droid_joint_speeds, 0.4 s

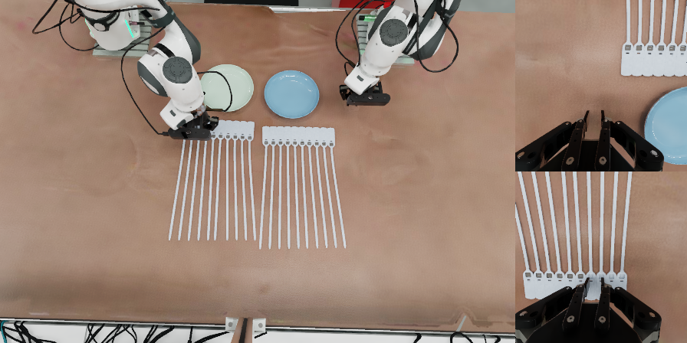R joints 25 24 15 -130 -14 153 53, 390 -168 31, -2 1 -100, -3 -100 -1, 28. L joints -20 -1 -12 -169 -4 167 -29, 269 359 41, -1 0 -100, -1 -100 0, 27. Camera 860 20 1022, -31 1 -95, -2 100 1

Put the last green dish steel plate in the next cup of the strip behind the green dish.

[0.00, -0.09, 0.04, -0.01, 0.05, -0.07, -0.01, 0.55, 0.00, 0.00, 0.00, 0.00, 0.00, 0.00, 0.00, 0.70]
